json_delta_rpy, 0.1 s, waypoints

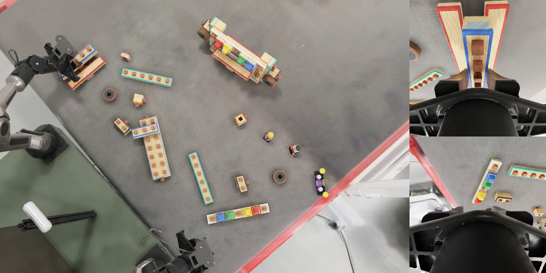R 197 -348 214, 55 -12 -83, 23 97 1, 44. L 283 437 90, 52 4 -85, 3 100 6, 31. Camera 304 -226 1498, 10 10 -99, 74 -68 0

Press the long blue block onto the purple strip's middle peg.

{"right": {"position": {"x": -0.3, "y": -0.3, "z": -0.1}, "rotation": {"roll": 0.1, "pitch": 0.6, "yaw": 0.4}, "grip": 0.52}, "left": {"position": {"x": -3.0, "y": -3.4, "z": -19.5}, "rotation": {"roll": -3.1, "pitch": 2.1, "yaw": -0.1}, "grip": 0.20}}
